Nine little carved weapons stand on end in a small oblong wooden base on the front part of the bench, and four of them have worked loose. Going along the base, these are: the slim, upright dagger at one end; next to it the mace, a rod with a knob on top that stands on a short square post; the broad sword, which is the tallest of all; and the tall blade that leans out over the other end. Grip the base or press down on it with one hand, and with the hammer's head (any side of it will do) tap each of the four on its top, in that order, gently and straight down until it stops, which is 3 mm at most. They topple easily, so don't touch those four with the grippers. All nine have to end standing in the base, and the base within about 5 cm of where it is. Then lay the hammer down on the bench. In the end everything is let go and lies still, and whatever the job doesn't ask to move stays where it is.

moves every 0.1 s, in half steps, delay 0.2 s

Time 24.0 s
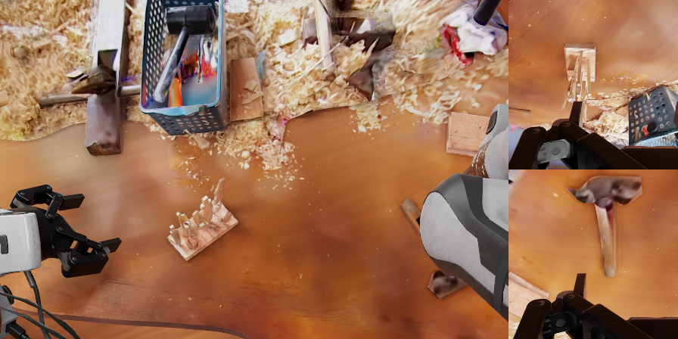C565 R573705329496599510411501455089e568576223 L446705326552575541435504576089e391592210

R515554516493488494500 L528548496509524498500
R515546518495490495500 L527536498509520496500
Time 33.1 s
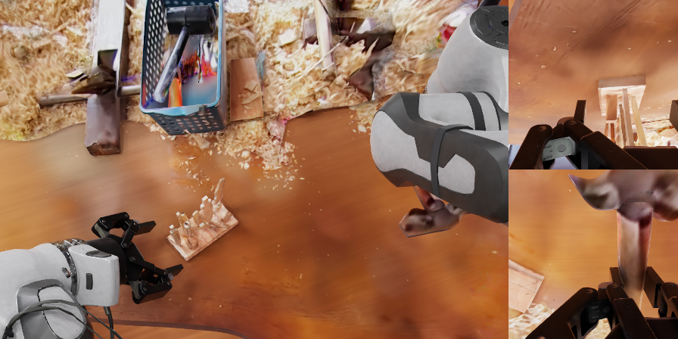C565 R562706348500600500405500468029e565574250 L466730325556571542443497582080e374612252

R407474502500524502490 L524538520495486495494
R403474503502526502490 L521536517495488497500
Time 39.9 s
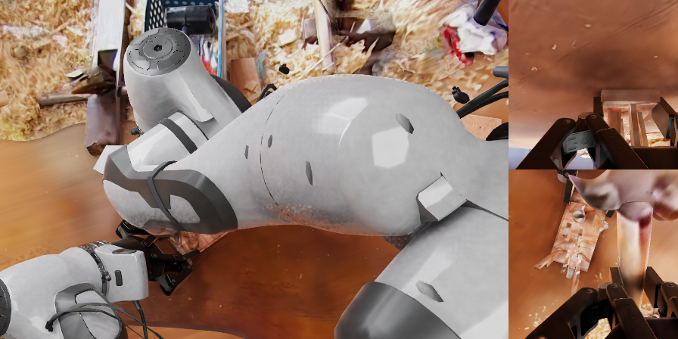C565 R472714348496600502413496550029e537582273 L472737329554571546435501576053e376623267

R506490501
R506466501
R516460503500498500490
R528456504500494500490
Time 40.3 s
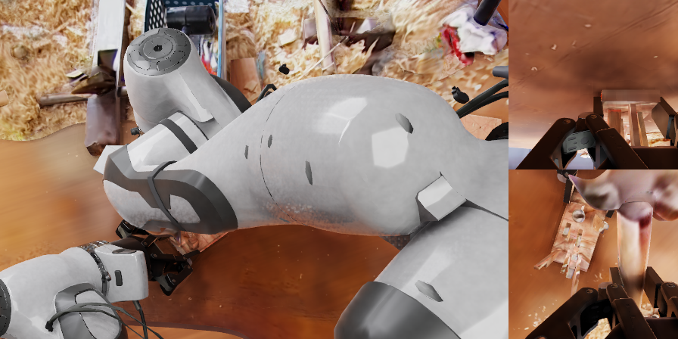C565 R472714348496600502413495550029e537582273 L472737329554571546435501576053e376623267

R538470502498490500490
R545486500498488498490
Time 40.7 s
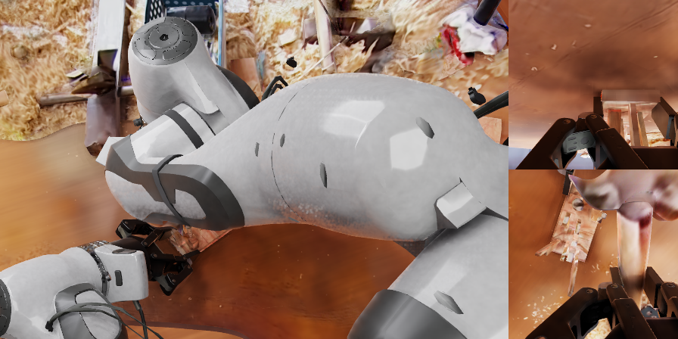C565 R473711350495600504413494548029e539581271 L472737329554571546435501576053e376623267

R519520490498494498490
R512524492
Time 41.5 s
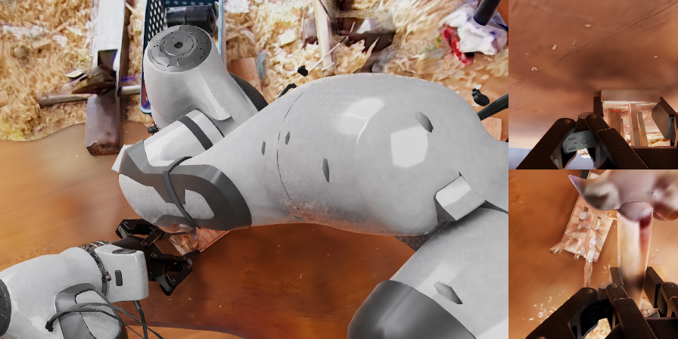C565 R477715349496600502411495546029e539581272 L472737329554571546435501576053e376623267

R509436504500500500490
R515416507500504500490
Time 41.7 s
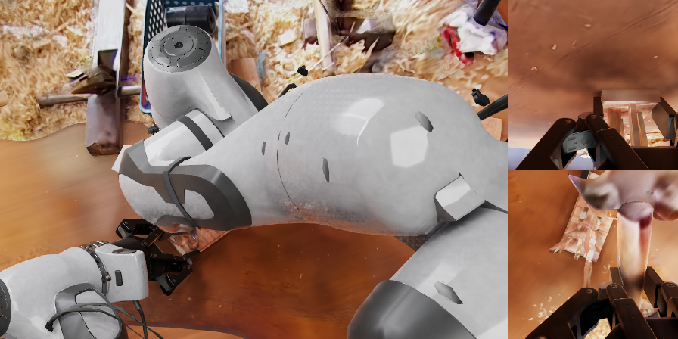C565 R477714349496600502411495546029e539581272 L472737329554571546435501576053e376623267

R543422518498518500490
R570436528496532499490
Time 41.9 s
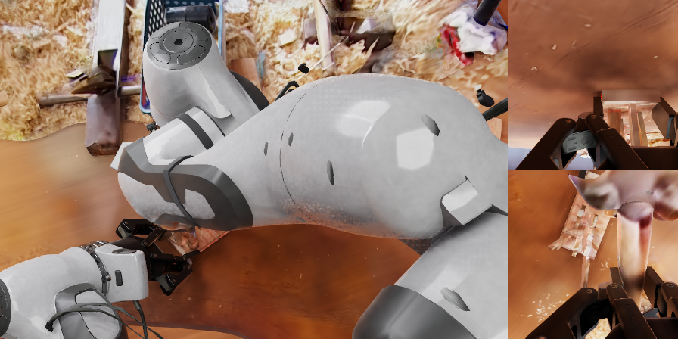C565 R476712350495600503411494546029e540580271 L472737329554571546435501576053e376623267

R569456523497532497490
R572482524497536497490
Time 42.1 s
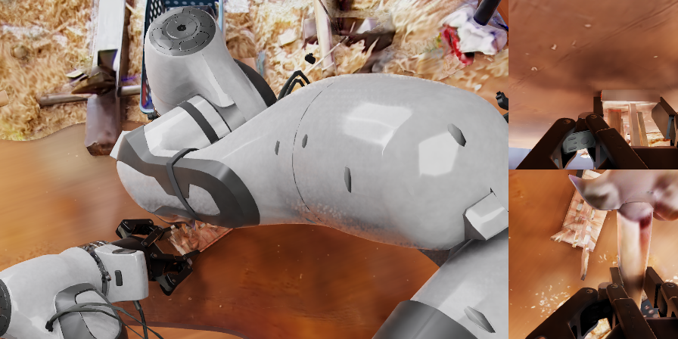C565 R478707352494600504413493549029e542579269 L472737329554571546435501576053e376623267

R569500521497538497490
R551512509495530497490
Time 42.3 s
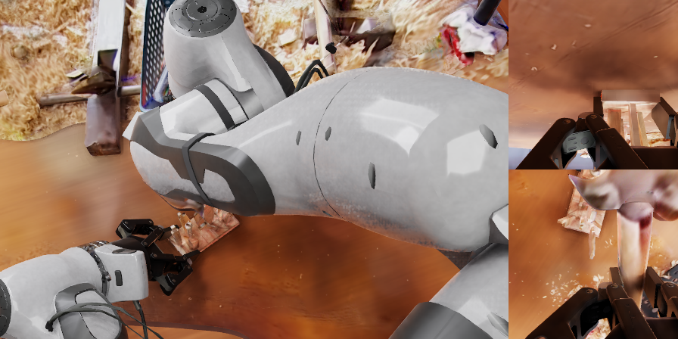C565 R484704355494600504417493556029e543578268 L472737329554571546435501576053e376623267

R534518502497520497490
R515520497498512498490
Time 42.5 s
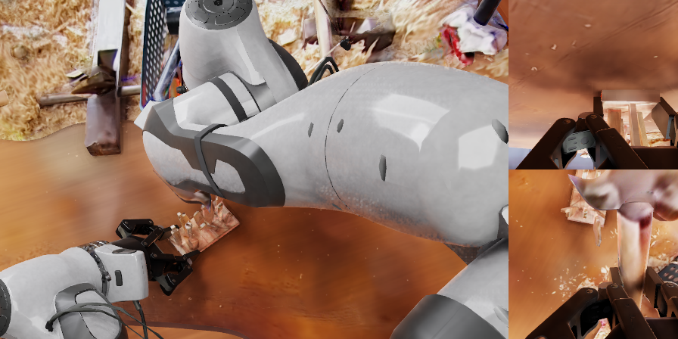C565 R488705357495600504422493562029e544578268 L472737329554571546435501576053e376623267

R505524497498506500490
R502526500
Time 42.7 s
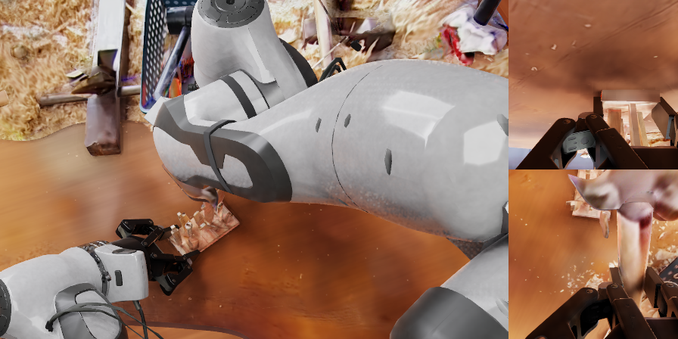C565 R491706357496600503425495566029e545578269 L472737329554571546435501576053e376623267

R500526500
R500518502
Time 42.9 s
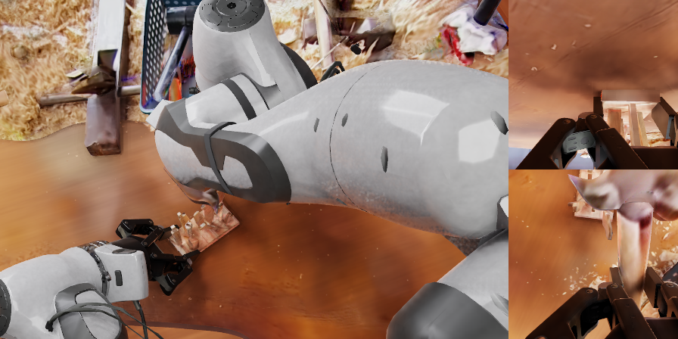C565 R491708357496600503425495566029e544579269 L472737329554571546435501576053e376623267

R500512500
R500484500
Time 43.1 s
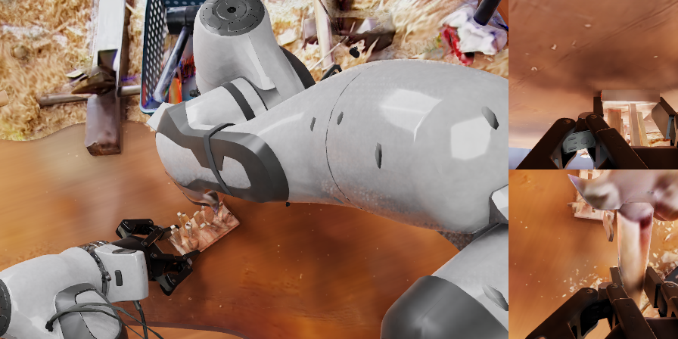C565 R491709357496600503425495566029e544579270 L472737329554571546435501576053e376623267

R500458500
R517454508500518500490
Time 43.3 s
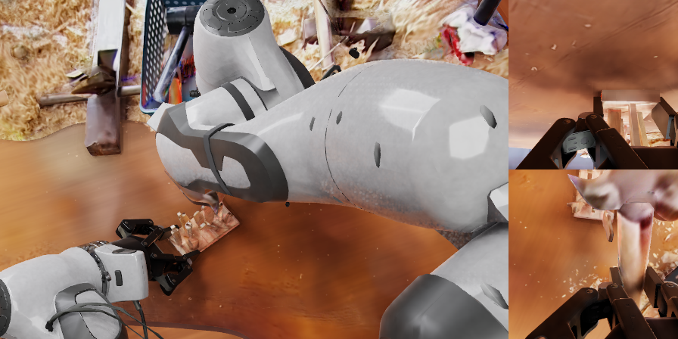C565 R491709357496600503425495566029e544579270 L472737329554571546435501576053e376623267

R534452514500530500490
R554462516498544500490
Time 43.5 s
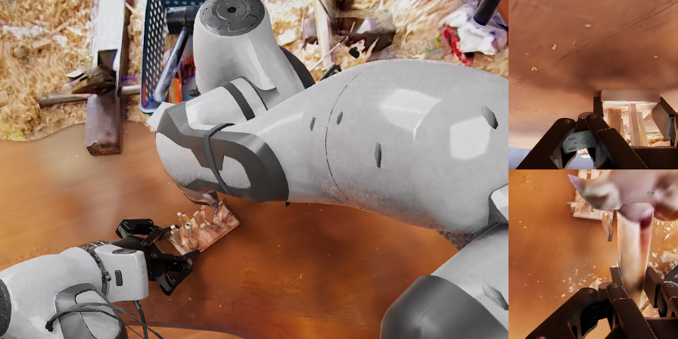C565 R491709357496600503426494567029e544579270 L472737329554571546435501576053e376623267

R568474517497552497490
R568492515497552497490
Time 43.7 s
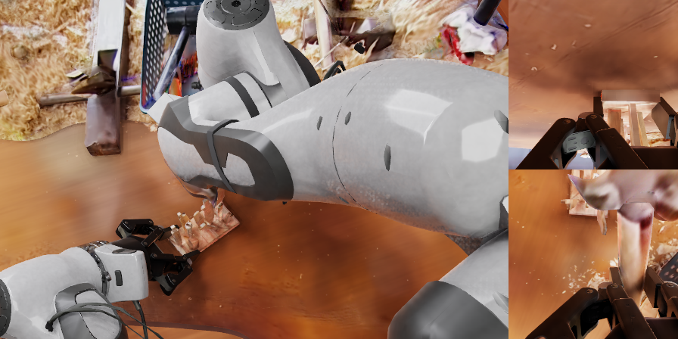C565 R492706359495600505431493572029e545578269 L472737329554571546435501576053e376623267

R565504510497550497490
R547514502497534497490
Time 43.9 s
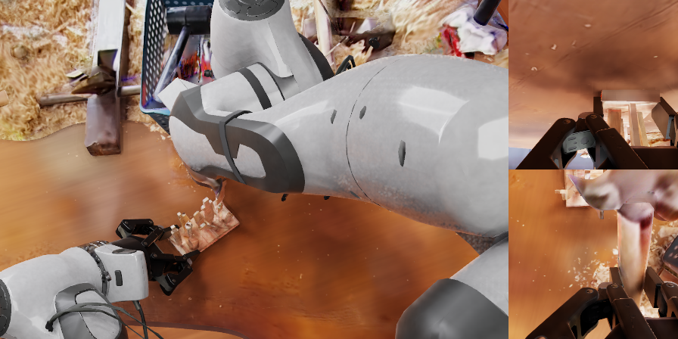C565 R497705361495600505440493580029e546578269 L472737329554571546435501576053e376623267

R527520498498520498490
R513524497498510498490
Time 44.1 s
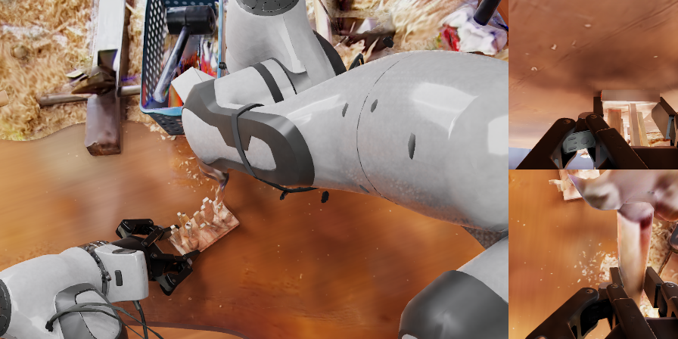C565 R501706363496600505450494586029e547578269 L472737329554571546435501576053e376623267

R504528499500506498490
R504530501
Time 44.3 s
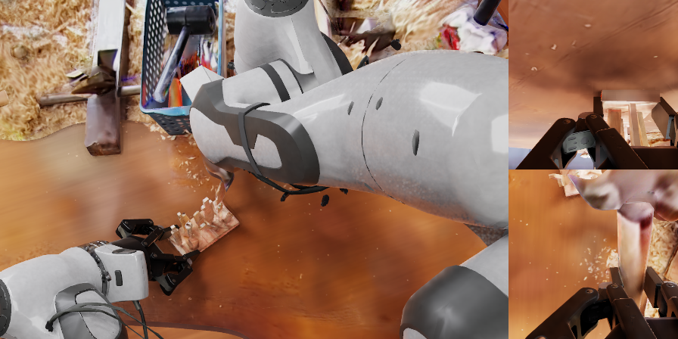C565 R503707362497600504453495588029e547578269 L472737329554571546435501576053e376623267

R502530502
R502528502
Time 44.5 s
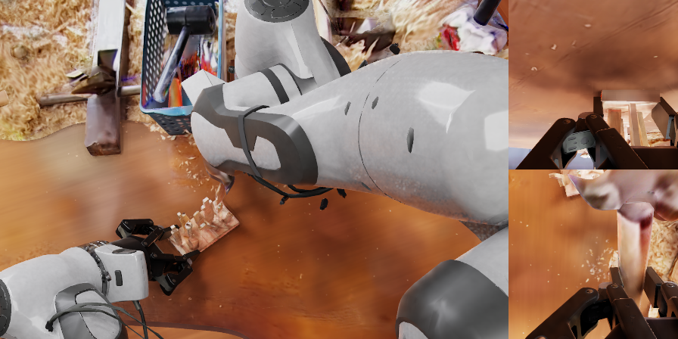C565 R503709362497600504454495589029e546578270 L472737329554571546435501576053e376623267

R502526502
R502518502
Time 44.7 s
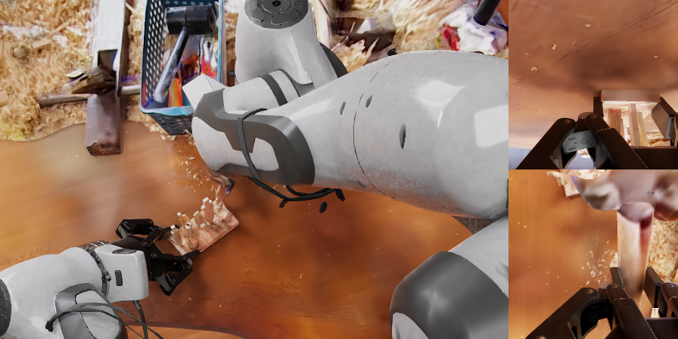C565 R504712362497600504454495589029e546579272 L472737329554571546435501576053e376623267

R502510502
R502484502
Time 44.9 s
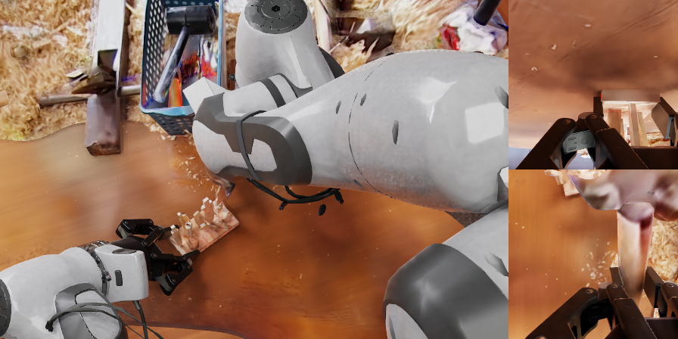C565 R504714362497600504454495589029e545580273 L472737329554571546435501576053e376623267

R502462502
R502438502
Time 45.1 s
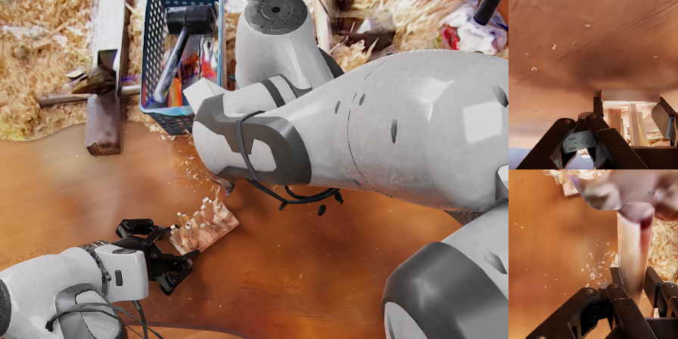C565 R504714362497600504454495589029e545580273 L472737329554571546435501576053e376623267

R502414500
R505424495
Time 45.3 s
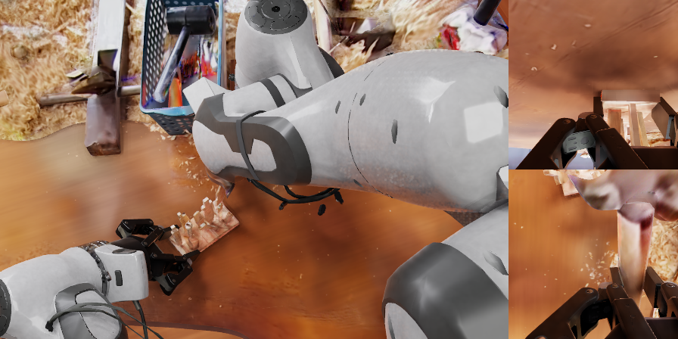C565 R503713362497600505454494589029e545579272 L472737329554571546435501576053e376623267

R506442493
R508464490497504497490
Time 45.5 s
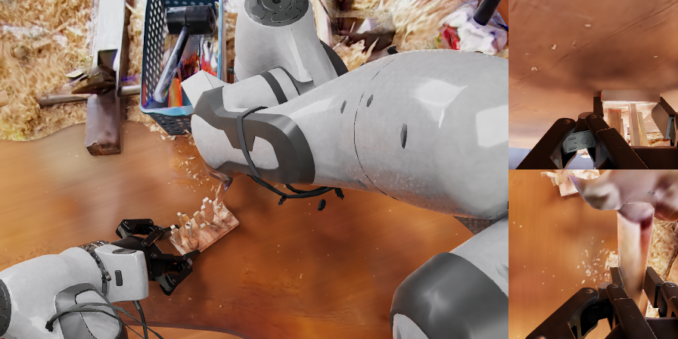C565 R503709363496600505454493589029e546579270 L472737329554571546435501576053e376623267

R508480490497504495490
R508486492497504495490
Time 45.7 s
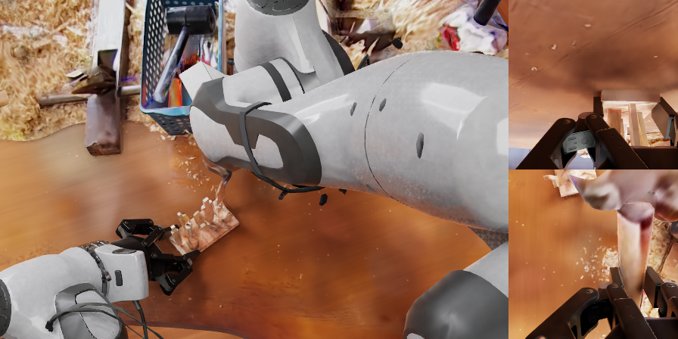C565 R503705363496600506454493589029e547578268 L472737329554571546435501576053e376623267

R508488492497504495490
R508486493
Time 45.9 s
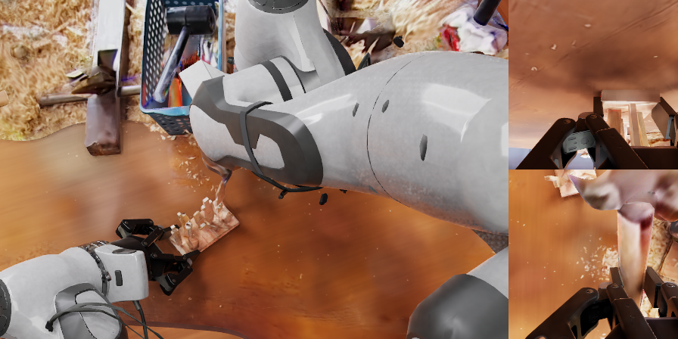C565 R503705363496600506454493589029e547578268 L472737329554571546435501576053e376623267

R505486497
R502490500
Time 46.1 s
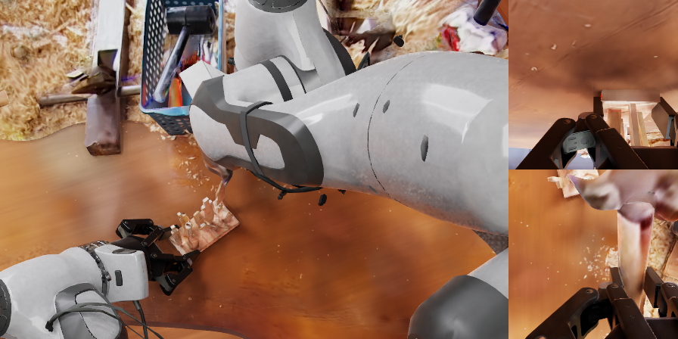C565 R503704362496600505455494589029e548577268 L472737329554571546435501576053e376623267

R500494502
hold
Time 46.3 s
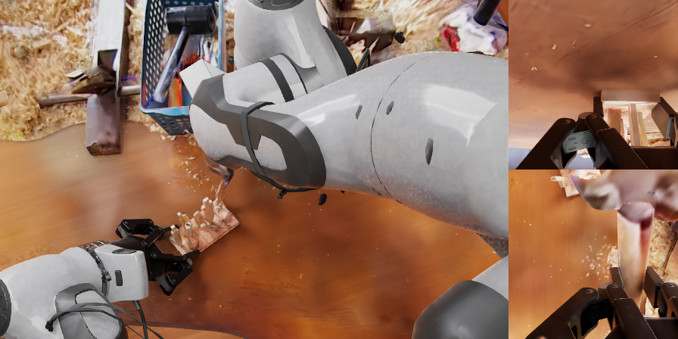C565 R504703362497600505456495590029e548577267 L472737329554571546435501576053e376623267

hold
R498504502
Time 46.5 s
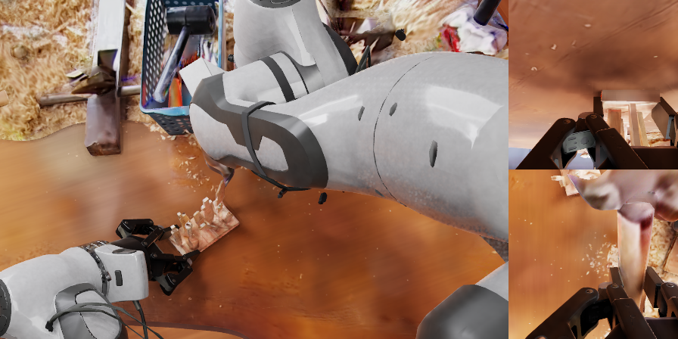C565 R504703362498600505456495590029e548577266 L472737329554571546435501576053e376623267

R498504502
R500504502
R500504502
R500504502
R500504502
R500504502
R528506494
R554508485498500498490
R577516474
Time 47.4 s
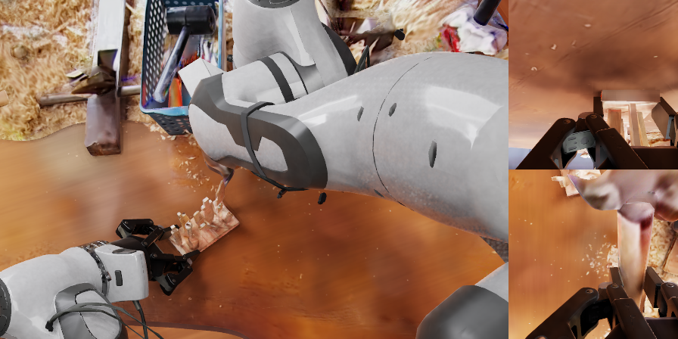C565 R504703362498600505456495590029e548577266 L472737329554571546435501576053e376623267

R592520463499498496490
R585518459
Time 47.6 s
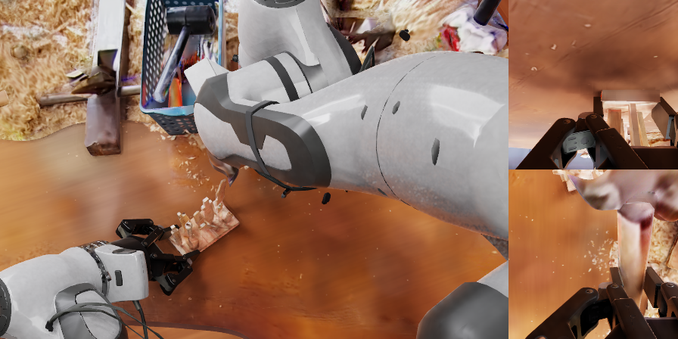C565 R507704362499600504457496590029e549577266 L472737329554571546435501576053e376623267

R579524456502494498490
R573534457504494499490
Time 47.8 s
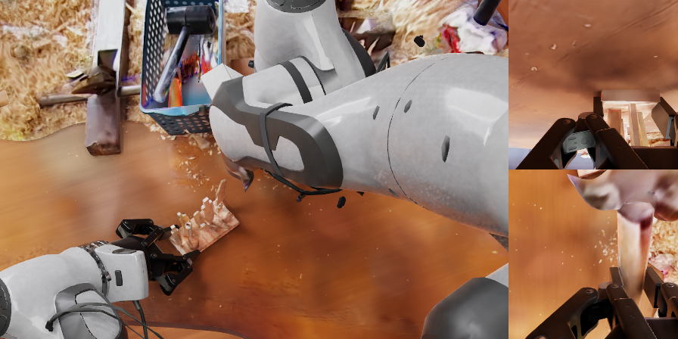C565 R512705361500600503458498591029e549577266 L472737329554571546435501576053e376623267

R566538459506494499490
R559554464506494499490
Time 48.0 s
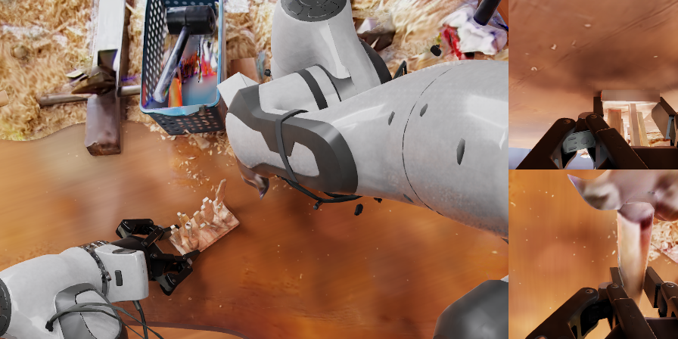C565 R519708358502600501458500591029e551576265 L472737329554571546435501576053e376623267

R551566466506494501490
R543566471506494501490
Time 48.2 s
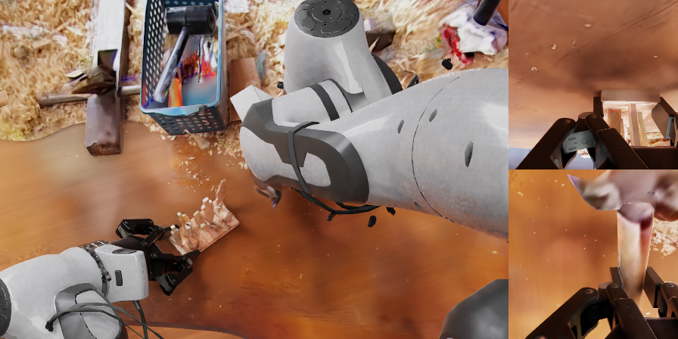C565 R524712355504600501458501591029e552576265 L472737329554571546435501576053e376623267

R533580481504494501490
R525590487504494499490
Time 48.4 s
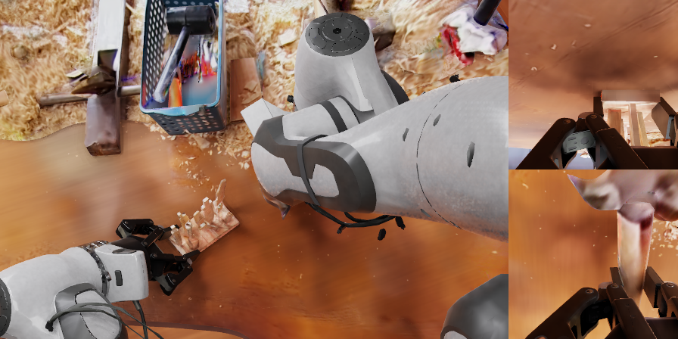C565 R527716352504600501458501591029e552576265 L472737329554571546435501576053e376623267

R518590494504494499490
R511584498504494499490
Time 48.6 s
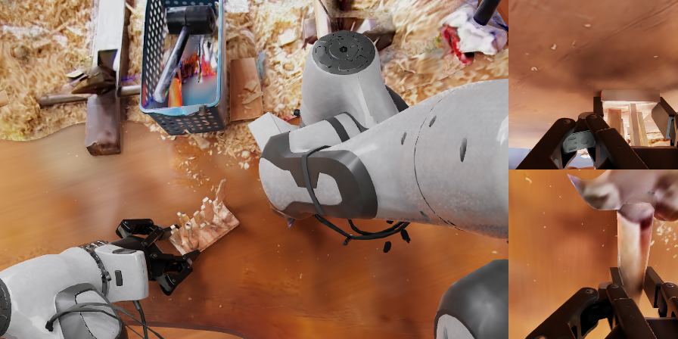C565 R529721351505600501458501591029e551577268 L472737329554571546435501576053e376623267

R508576502
R505560503
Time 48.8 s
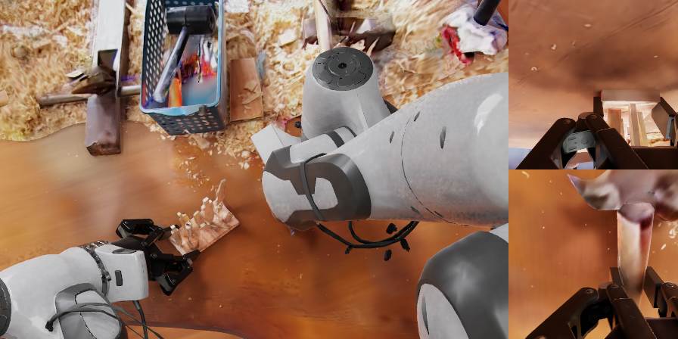C565 R530728350506600501457501590029e550579272 L472737329554571546435501576053e376623268

R503546505
R503532507
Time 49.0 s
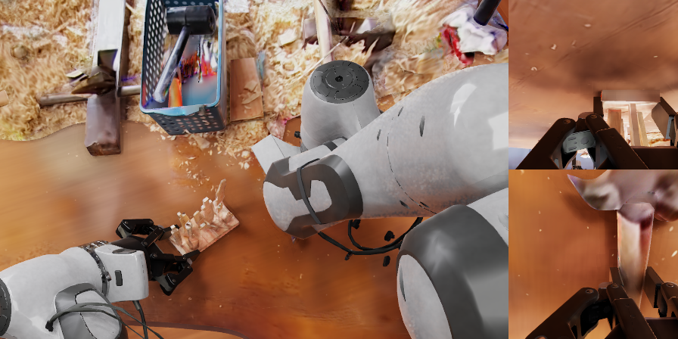C565 R531733349506600501456502590029e548581276 L472737329554571546435501576053e376623268

R500524508
R500514510
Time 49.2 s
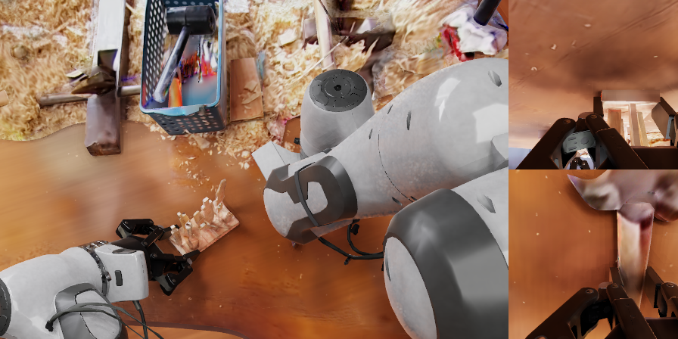C565 R531737349506600501455502589029e547582279 L472737329554571546435501576053e376623268

R503512507
R503512505
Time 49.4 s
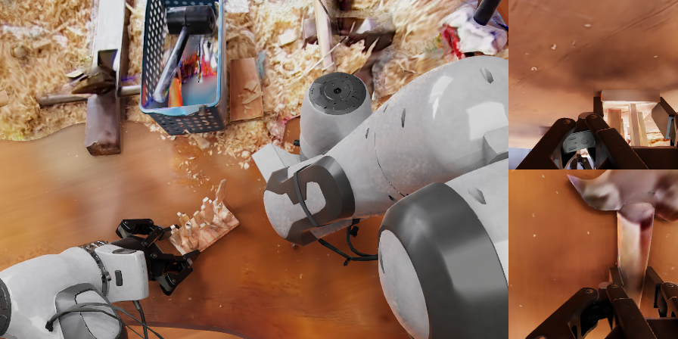C565 R531738349506600501455502589029e546583280 L472737329554571546435501576053e376623268

R503512505
R503510505503500503516 L498502502500500500523
